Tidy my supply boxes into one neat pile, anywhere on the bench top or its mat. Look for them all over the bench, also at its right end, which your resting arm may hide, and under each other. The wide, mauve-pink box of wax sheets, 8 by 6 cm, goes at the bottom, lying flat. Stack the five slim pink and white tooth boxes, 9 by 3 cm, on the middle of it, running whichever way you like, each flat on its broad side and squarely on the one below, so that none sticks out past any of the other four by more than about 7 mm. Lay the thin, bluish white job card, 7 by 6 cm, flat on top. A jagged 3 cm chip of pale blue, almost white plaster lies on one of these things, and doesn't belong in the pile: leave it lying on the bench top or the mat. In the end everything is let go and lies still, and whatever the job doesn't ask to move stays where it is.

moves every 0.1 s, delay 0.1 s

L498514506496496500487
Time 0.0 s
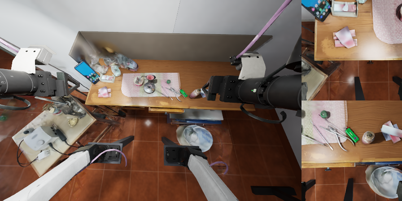C571 R557569283502589546600501494090 L418569288501589545600500497090

L497527512492493500487
L495538518489489500492
L495542522489488500500
L494540522490487500500
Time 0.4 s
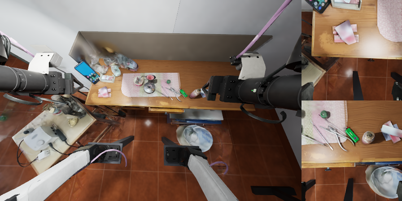C571 R557569283502589546600501494090 L417578291500593536600499502077

L494538521491486500500
L494538522491486500500
L495539521490486499500
L495540521490486499500
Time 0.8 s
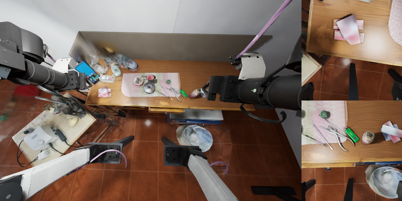C571 R557569283502589546600501494090 L415591297497597525599499515077

L495540520490487498500
L496539520490487498500
L497535519491488498500
L497522516494490499500
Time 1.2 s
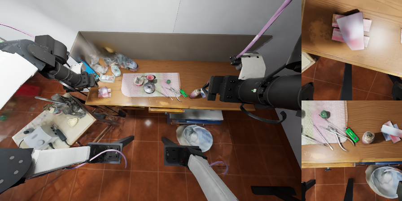C571 R557569283502589546600501494090 L414606303498599511596499527077

L497516514496491499500
L497512512496492499500
L498513511496493499500
L498514509495493499500
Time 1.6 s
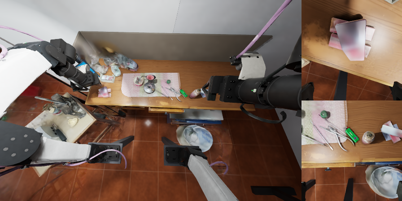C571 R557569283502589546600501494090 L413612307498600506594500534077

L499512506496494499500
L498508506497495499500
L499507504497496499500
L499507505497496499500
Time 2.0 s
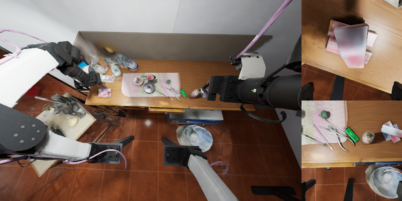C571 R557569283502589546600501494090 L413617309499600502592500538077

L500508505496496499500
L500507504496496498500
L500505502497497499500
L501502499497498499500
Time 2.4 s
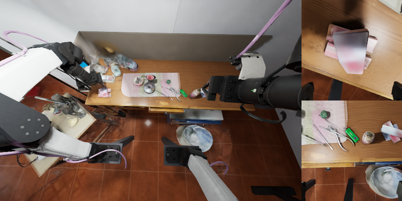C571 R557569283502589546600501494090 L413619311499600501592500540077

hold
hold
L501515497
L502530495
L502530494
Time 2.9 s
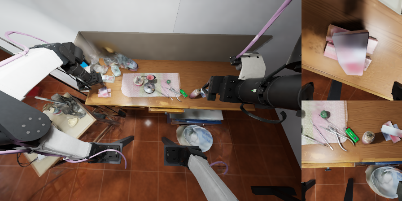C571 R557569283502589546600501494090 L413621311499600501591501541077

L502535493
L501532498
L501532498
L501525499500498499500
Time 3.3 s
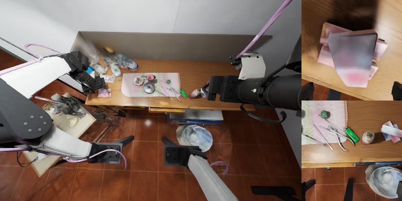C571 R557569283502589546600501494090 L413630309500600499591501541077

L500521500
L500518500
L501518499
L501518497
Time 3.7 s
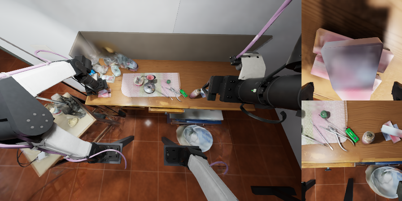C571 R557569283502589546600501494090 L413636309499600500591501542077

L501516497
L501515496
L502515495
L502515495
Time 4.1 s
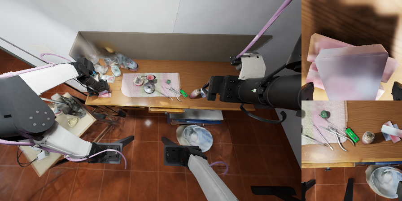C571 R557569283502589546600501494090 L413639310499600501591501542077

L502512495
L502509495
L502507495
L502506494
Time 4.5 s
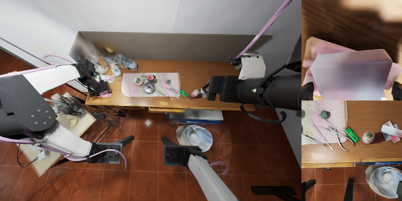C571 R557569283502589546600501494090 L413641310499600501591500542077

L502506493
L502506493497500499500
L502506494
L502505495
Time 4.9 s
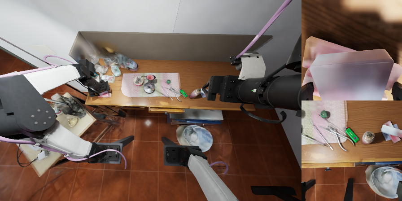C571 R557569283502589546600501494090 L413642310499600501591500542077

L501505495
L501505495
L501504495
L501504495
L501504495498500500493
L501504495498500500493
L501504495498500500486
L500504495498500500486
L500504495498500500486
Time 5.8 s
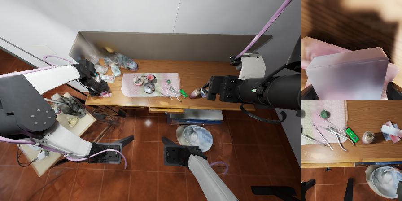C571 R557569283502589546600501494090 L413642310500600501590500543063

L500504495498500500486
L501504495498500500486
L500504496498500500486
L500504496498500500493
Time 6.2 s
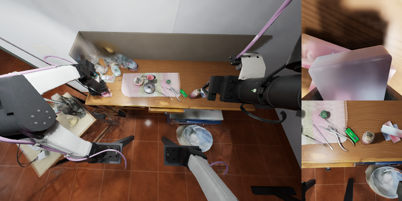C571 R557569283502589546600501494090 L413642310500600501590500543051

L500504495498500500493
L500504496498500500493
L500504496
L500504496
L500504495
L500504496
L501504496
L501494496
L501485496
L516474496498505500490
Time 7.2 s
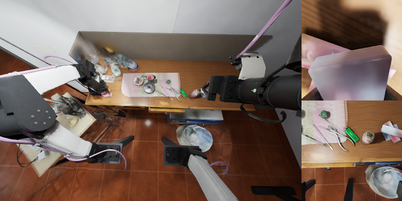C571 R557569283502589546600501494090 L413641310500600501590500543050

L530463498499510500490
L542464503501513501490
L548466509504514501490
L545469512507512501490
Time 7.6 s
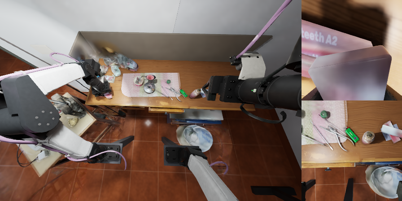C571 R557569283502589546600501494090 L422639307500600493594502534050

L542473513507511500490
L542474514508511500490
L543475515508511500490
L545478515508511500490
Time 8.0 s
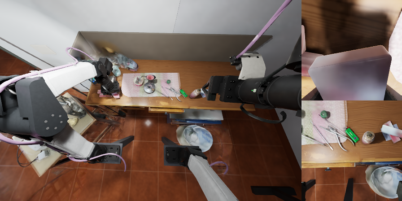C571 R557569283502589546600501494090 L436638307499600494598502521050

L545482514507511499490
L543486513506510499490
L529488511504507500490
L523495509504505500490
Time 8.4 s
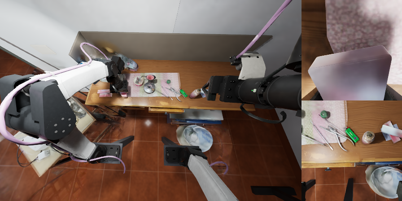C571 R557569283502589546600501494090 L450636309499600497600501508050

L518498509504504500490
L518500510505505499490
L519501512505505499490
L517499513506504499490
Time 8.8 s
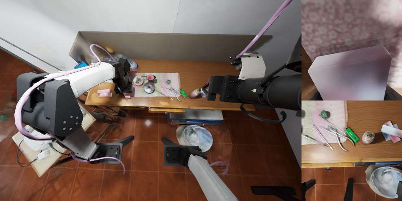C571 R557569283502589546600501494090 L455640308499600495600502504050

L515496514506504499490
L512495514507503499490
L509495514507502498490
L507496514507501498490
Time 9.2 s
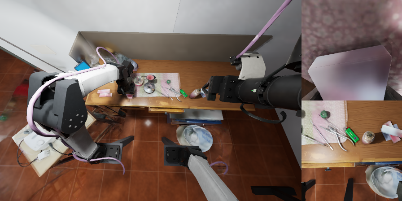C571 R557569283502589546600501494090 L458643309498600495600502501050

L506498512506501499490
L505498510505501499490
L505498509504501499490
L504498509504501499490
L504498508504501499490
L504498508504501499490
L504498508504501499490
L504498508504501499490
L504498508504501499490
L504498508504501500490
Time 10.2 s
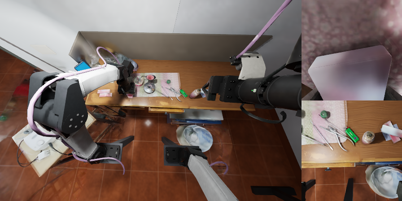C571 R557569283502589546600501494090 L458643310499600497600501501050

L503498506
L501497502
L501497500
L501497499
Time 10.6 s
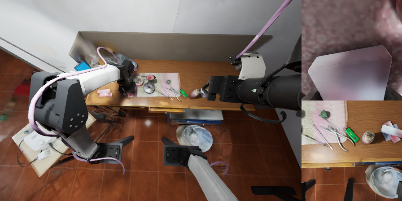C571 R557569283502589546600501494090 L459643312500600500600500501050

L501497500
L501497500
L501497500
L501497500
L501497500
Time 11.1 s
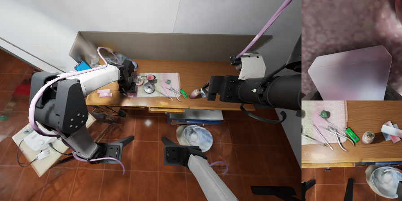C571 R557569283502589546600501494090 L459643312499600501600501500050

L500497500
L500497501
L499497501
L498497501
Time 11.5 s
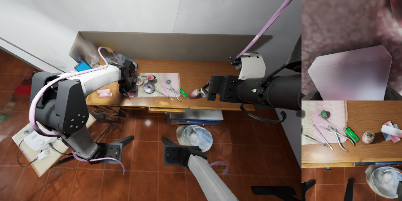C571 R557569283502589546600501494090 L460643312499600501600501499050

L498498501
L498498501
L498497501
L498498501
L499498500
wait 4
L500499501500500499527
L500499501500500499527
L501499500500500499519
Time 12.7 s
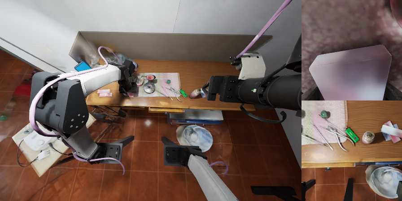C571 R557569283502589546600501494090 L460643312499600501600501499066

hold
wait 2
L499489500500501500500
L499478500500503500500
L498468501500511500500
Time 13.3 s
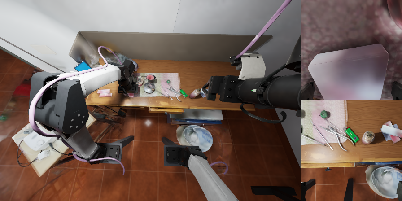C571 R557569283502589546600501494090 L460642311500600500600500499076

L496462501500519500500
L488465498499525501500
L482470495497528502500
L473478493496530502500
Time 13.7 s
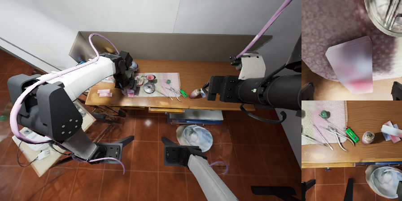C571 R557569283502589546600501494090 L459630314501600503599500484076

L469484495497531502500
L465491495497532501500
L465495497498533501500
L465499497498534501500
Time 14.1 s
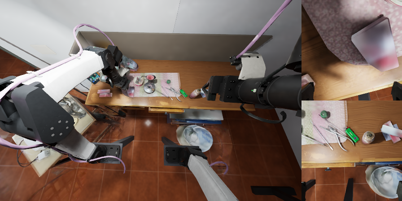C571 R557569283502589546600501494090 L448624313500600501591500459076

L466502497498534501500
L466504496498534501500
L466505495498534501500
L466505496498534501500
